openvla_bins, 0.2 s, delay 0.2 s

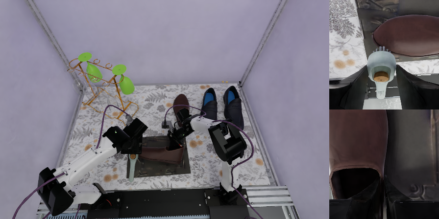R 30 218 978, -75 58 32, 11 -37 92, 5. L -150 199 854, 1 21 98, 100 2 -2, 43. Camera 973, 0 -56 -83

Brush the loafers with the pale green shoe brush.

128 128 128 128 128 128 0 151 132 125 134 130 131 0
